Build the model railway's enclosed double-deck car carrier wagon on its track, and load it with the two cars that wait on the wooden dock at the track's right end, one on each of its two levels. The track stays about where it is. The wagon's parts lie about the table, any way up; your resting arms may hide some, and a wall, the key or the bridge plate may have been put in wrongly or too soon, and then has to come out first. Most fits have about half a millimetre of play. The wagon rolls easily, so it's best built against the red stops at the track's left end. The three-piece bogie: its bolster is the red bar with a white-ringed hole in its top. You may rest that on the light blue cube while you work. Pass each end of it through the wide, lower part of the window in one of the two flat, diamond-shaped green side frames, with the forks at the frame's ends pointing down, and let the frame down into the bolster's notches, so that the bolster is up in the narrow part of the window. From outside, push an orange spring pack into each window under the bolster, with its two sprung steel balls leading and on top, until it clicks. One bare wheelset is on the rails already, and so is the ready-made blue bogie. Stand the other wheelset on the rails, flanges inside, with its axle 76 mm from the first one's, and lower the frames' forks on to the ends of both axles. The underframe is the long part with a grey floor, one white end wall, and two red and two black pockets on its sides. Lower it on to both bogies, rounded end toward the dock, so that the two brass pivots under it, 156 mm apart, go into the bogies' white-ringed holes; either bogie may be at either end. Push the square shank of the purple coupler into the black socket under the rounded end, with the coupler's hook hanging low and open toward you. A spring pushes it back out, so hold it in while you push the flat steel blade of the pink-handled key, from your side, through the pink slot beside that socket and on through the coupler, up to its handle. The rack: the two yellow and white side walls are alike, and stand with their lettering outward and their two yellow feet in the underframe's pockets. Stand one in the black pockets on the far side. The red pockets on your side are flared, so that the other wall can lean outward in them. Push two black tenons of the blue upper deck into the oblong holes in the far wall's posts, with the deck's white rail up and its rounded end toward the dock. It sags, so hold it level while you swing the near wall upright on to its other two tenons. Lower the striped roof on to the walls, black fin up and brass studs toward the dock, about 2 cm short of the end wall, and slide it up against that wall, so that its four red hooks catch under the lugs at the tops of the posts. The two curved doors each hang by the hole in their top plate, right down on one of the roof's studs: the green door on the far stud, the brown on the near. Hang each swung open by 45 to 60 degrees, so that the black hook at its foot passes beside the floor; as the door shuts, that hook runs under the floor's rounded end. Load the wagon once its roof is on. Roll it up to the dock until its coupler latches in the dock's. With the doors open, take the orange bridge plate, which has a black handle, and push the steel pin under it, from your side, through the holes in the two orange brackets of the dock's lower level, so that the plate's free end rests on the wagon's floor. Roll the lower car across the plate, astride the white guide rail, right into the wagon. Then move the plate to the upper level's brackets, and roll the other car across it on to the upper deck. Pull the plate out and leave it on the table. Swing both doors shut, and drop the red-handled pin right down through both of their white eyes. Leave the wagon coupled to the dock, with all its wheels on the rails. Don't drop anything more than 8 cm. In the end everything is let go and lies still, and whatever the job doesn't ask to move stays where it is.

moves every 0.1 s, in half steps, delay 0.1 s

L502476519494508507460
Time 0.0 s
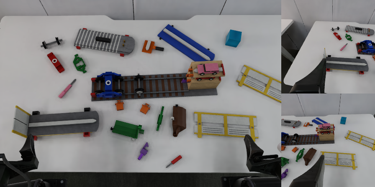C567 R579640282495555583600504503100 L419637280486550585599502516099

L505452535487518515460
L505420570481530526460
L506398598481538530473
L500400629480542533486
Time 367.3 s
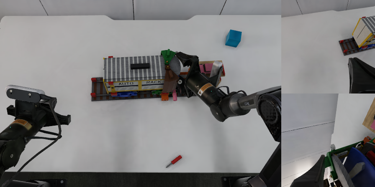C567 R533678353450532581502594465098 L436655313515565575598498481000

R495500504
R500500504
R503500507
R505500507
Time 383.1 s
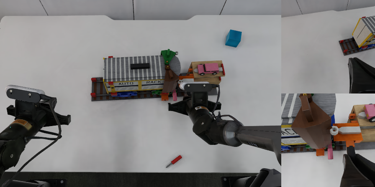C567 R542684326495574568600504502014 L436655313515565575598499481000

hold
hold
R501500506
R502500510502498499490
R501500508
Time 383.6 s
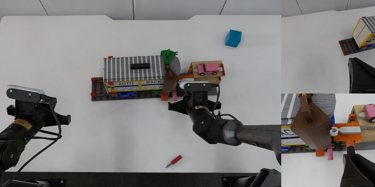C567 R542684327495574567600504502014 L436655313515565575598499481000

hold
hold
hold
hold
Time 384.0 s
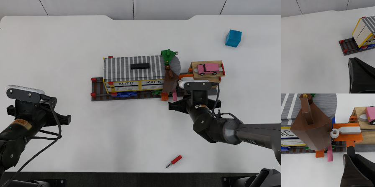C567 R542684328495573568600503504014 L436655313515565575598499481000

hold
R500500504
R500502511
R499500512
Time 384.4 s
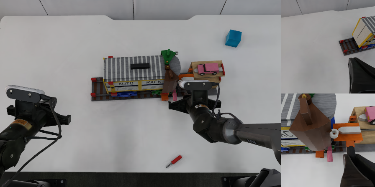C567 R542685328495573568600504503014 L436655313515565575598499481000

R499500513
R498500514
R499500512
R499500512
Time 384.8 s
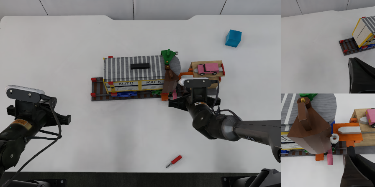C567 R542685330495573568600504503014 L436655313515565575598499481000

R499500513
R498500510
R499500512
R499500513
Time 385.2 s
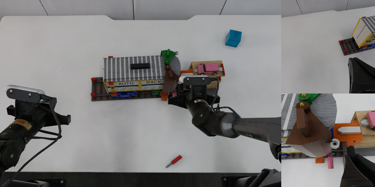C567 R542685332495573568600505502014 L436655313515565575598499481000

R500500511
R499500512
R499500513
R499500512
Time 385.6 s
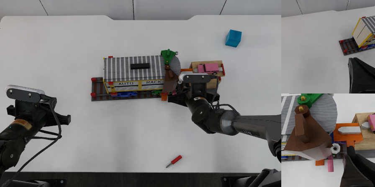C567 R542685334495573568600505502014 L436655313515565575598499481000

R499500513
R498500516
R498500514
R500500500
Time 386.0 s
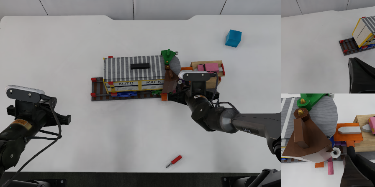C567 R542685335495573568600504503014 L436655313515565575598499481000

R500500500
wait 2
R500500500500500500516
R500500500500500500516
R500500500500500500512
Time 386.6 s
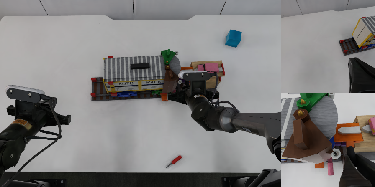C567 R542685335495573568600504503016 L436655313515565575598499481000

hold
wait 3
R500490489
R500480480
R504468470501496497500
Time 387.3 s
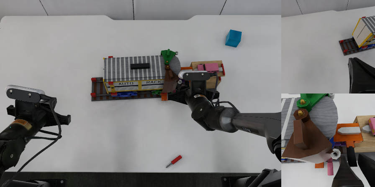C567 R542684335495573568600504503028 L436655313515565575598499481000

R507460462502494495500
R518462466506484484500
R525466473511476475500
R537474490516466462472
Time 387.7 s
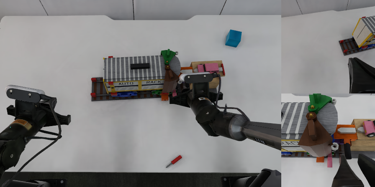C567 R542678331493572569600500509028 L436655313515565575598499481000

R545478504520456452472
R552482514523452444486
R558484518526450440500
R561488519525452439500
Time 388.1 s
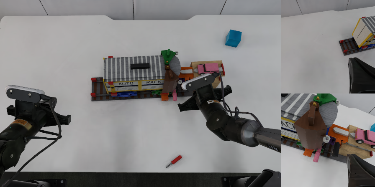C567 R549676331493567574591474532000 L436655313515565575598499481000

R564488520527452438500
R564488520527454438500
R564488520527454438500
R559488520528452440500
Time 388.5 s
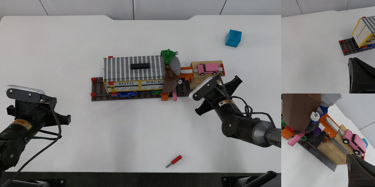C567 R560675335494560580565442548000 L436655313515565575598499481000

R556492517528450440500
R547494518529448441500
R543492518529446446500
R532490519528450455500
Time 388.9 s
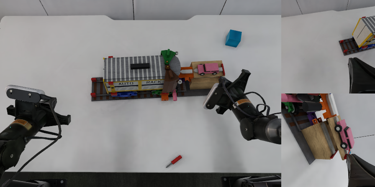C567 R570674339489551586527419551000 L436655313515565575598499481000

R524488520527454462500
R512488523524464474500
R507486525519474483500
R498490521512484493500
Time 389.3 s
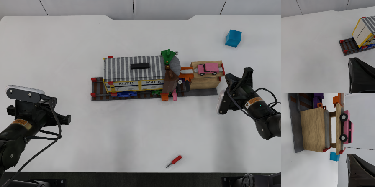C567 R575675342478544587498411545000 L436655313515565575598499481000

R497492517507492497500
R496494511506498499500
R496494506
R497492503
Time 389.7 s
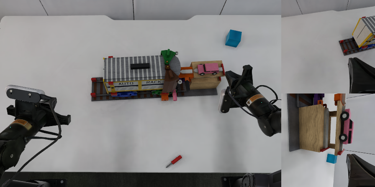C567 R575675344475543587493410542000 L436655313515565575598499481000

R499490503
R499492503
R499492503
R499492503
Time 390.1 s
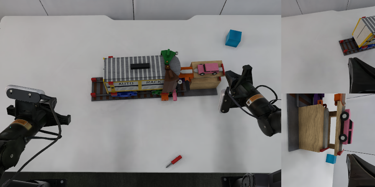C567 R575674344475542587493409541000 L436655313515565575598499481000

hold
hold
hold
hold
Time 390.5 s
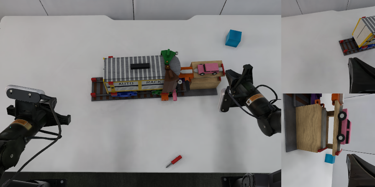C567 R575674345475540588494409540000 L436655313515565575598499481000

R498502505
R498506510
R498506510
R498504516
R498502521
R499500518
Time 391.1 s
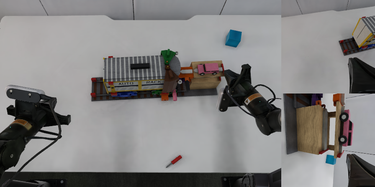C567 R574675345475541588494409541000 L436655313515565575598499481000

R499502518
R499504518
R498504516
R499504518
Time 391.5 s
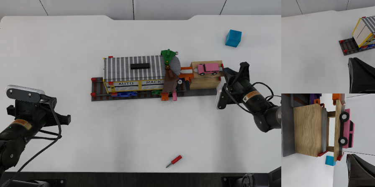C567 R574676348475541588494409541000 L436655313515565575598499481000

R498504521
R499502518
R499502518
R499506518
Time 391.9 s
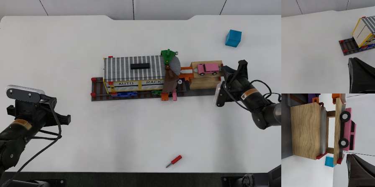C567 R573676350475540588494409540000 L436655313515565575598499481000

R498506516
R494504511
R491502509
R492502506
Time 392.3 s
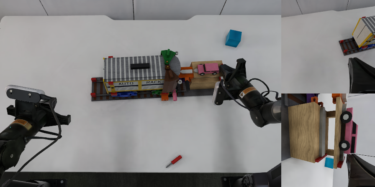C567 R572677352475540588494409540000 L436655313515565575598499481000

R498502505
R502502504
R502502504
R502502504
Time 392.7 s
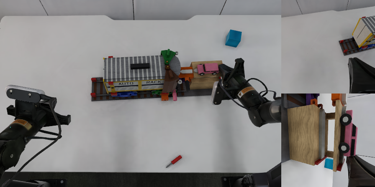C567 R571677352475540588494409540000 L436655313515565575598499481000

R502502504
R502502504
R496502502501496497500
R488504499503492497500
R486502498503490497500
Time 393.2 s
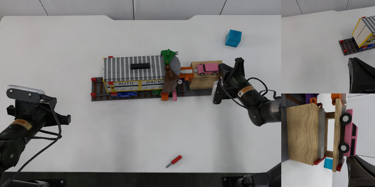C567 R571677352475540588493409540000 L436655313515565575598499481000

R481498497503490497500
R478494499505490498500
R479494498505490498500
R478492499505490498500
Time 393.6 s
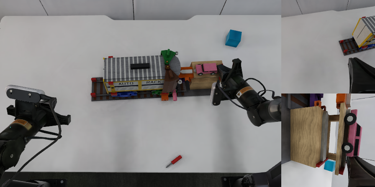C567 R569678352473541587490409539000 L436655313515565575598499481000

R477494497505490498500
R477494497504490498500
R477494497504490498500
R475494498504490500500
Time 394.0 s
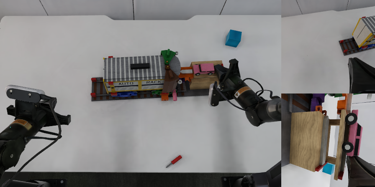C567 R567678352470540587488408538000 L436655313515565575598499481000

R478494499506490499500
R478494499505490498500
R475492498505490498500
R477492497504490500500
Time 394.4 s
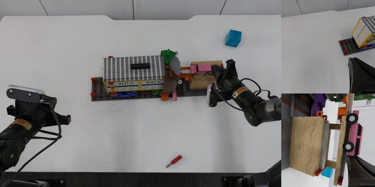C567 R565678352468540586486408537000 L436655313515565575598499481000

R477492497504490500500
R478494499504490500500
R478494499504490500500
R475494498504490500500
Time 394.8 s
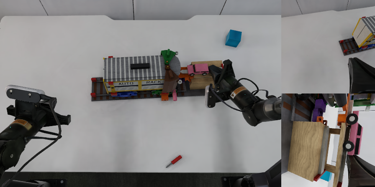C567 R562678351465539585484408536000 L436655313515565575598499481000

R475492498504488500500
R477492497504490500500
R477492497504490500500
R475494498504490500500
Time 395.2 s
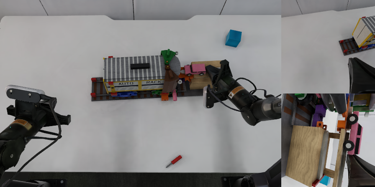C567 R560678351462539584482408535000 L436655313515565575598499481000

R478494499504490500500
R478494499504490500500
R477492497504488500500
R477492497504488500500
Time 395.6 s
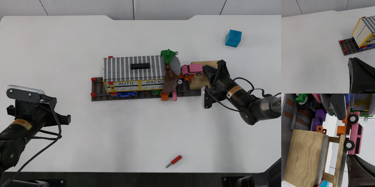C567 R557678351459538583481408533000 L436655313515565575598499481000

R475494498503488501500
R474494496503490501500
R477494497503490503500
R479496496502490504500
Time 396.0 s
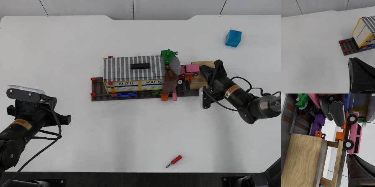C567 R554677351456538581479408532000 L436655313515565575598499481000

R477496497502490504500
R477494497502490504500
R476494495502490504500
R476494495502490504500
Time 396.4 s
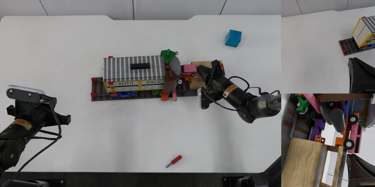C567 R552678351453538580478407531000 L436655313515565575598499481000

R479494496502490504500
R477494497502490504500
R476494495502490504500
R476494495501490502500
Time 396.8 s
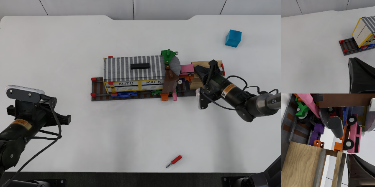C567 R549678351449537578477407530000 L436655313515565575598499481000

R476496495502490504500
R477496497502490504500
R479496496499490503500
R478494494500490504500
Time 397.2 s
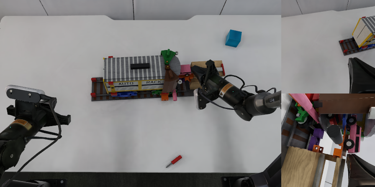C567 R546678351446537576476407528000 L436655313515565575598499481000

R476496495500488504500
R478498494499490503500
R478498494499490503500
R478498494499490503500
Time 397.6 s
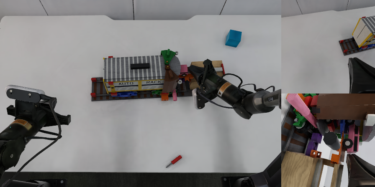C567 R544677351443536573476407527000 L436655313515565575598499481000

R481500495499490503500
R478500494497490503500
R477500493497488503500
R480500494497490503500
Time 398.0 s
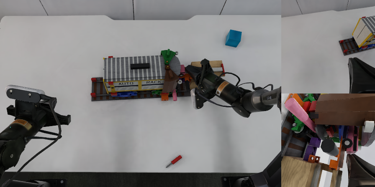C567 R541677351439536571476407527000 L436655313515565575598499481000

R480500494496490502500
R478502494496490502500
R480502494496490502500
R482502493496490502500
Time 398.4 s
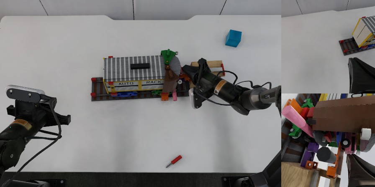C567 R538677350436535568476407526000 L436655313515565575598499481000

R480502494495490502500
R482504493495490502500
R482504493496490502500
R480504494496488502500
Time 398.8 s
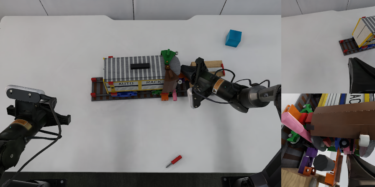C567 R536677350433536565476407527000 L436655313515565575598499481000

R482504493496490502500
R486502493496492502500
R492502492
R496502495
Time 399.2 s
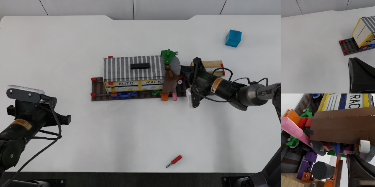C567 R533677350430535562476407527000 L436655313515565575598499481000

R496502495
R498502495
R498502496
hold
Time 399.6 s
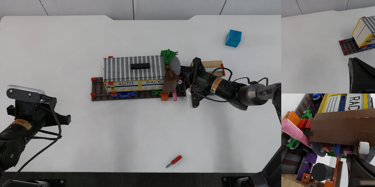C567 R533677350429536561476407527000 L436655313515565575598499481000

hold
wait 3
R507498497
R512498493
R510498493
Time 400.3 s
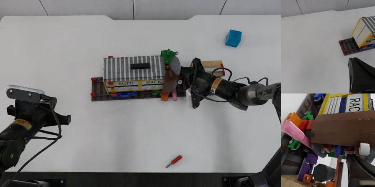C567 R533677349429536560476407527000 L436655313515565575598499481000

R508498494
R504496494
R504496494
R504496494
R504496494
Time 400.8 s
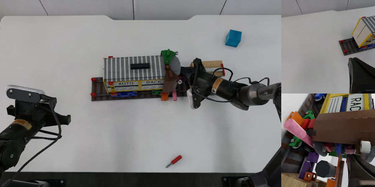C567 R534678349429537560475407527000 L436655313515565575598499481000

R510490489
R520486485
R529482481500504504500
R534480478498506505500
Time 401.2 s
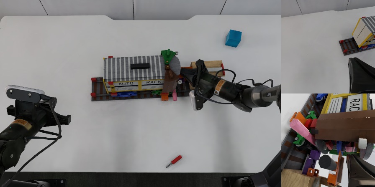C567 R536677347429537560475407528000 L436655313515565575598499481000

R532476484493518514534
R529472487489528520534
R524470496482542530524
R525470507478554538506
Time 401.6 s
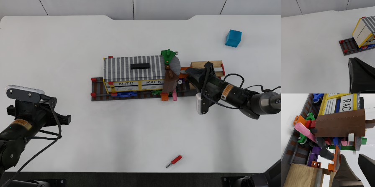C567 R540674344432536563481407533029 L436655313515565575598499481000

R524474509474562544500
R521478508473564547500
R522482501472562550500
R523490498472562552500
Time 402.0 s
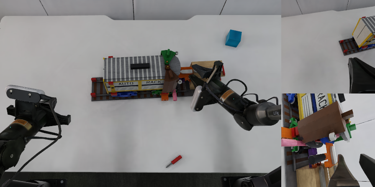C567 R544670344449533580519414547034 L436655313515565575598499481000

R522498490471560552500
R521502484470558555500
R518508477470558557500
R514512472470556557500
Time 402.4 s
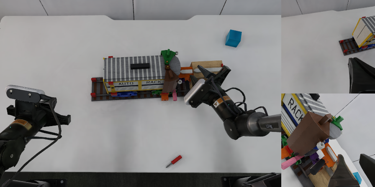C567 R546668342467534588557433547034 L436655313515565575598499481000

R509516465469554559500
R504520459470554561500
R496524451470552561500
R491528445469552559500
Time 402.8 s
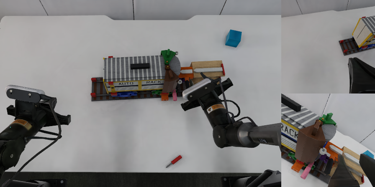C567 R546670336482540590587463534034 L436655313515565575598499481000

R487530447473548553500
R481532452475544548500
R480526469483534536500
R479524483487524525500
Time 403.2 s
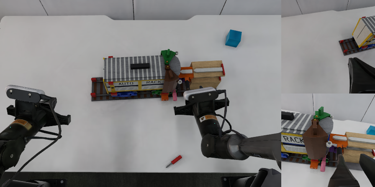C567 R544674328493548588599493512034 L436655313515565575598499481000

R487522495492512512500
R491516504494506507500
R492512506
R491508504
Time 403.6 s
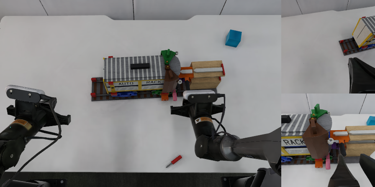C567 R543676326496550586600502504034 L436655313515565575598499481000

R492506501
R494506501
R492506501
R492506501
R494504501
R497504499
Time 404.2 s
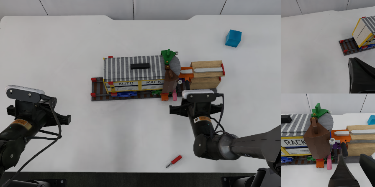C567 R542677327496551586600503504034 L436655313515565575598499481000

hold
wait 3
R500504509
R499510518
R498514525
